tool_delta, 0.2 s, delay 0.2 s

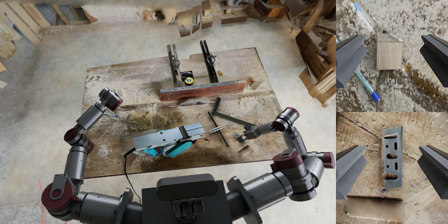R 424 1164 480, -18 95 25, 81 0 59, 57. L -415 1137 722, -22 88 41, 73 -13 68, 61. Camera 1210, -2 87 49, 100 2 0

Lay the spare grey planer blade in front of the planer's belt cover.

R492499522500500501499 L500500500500500500501
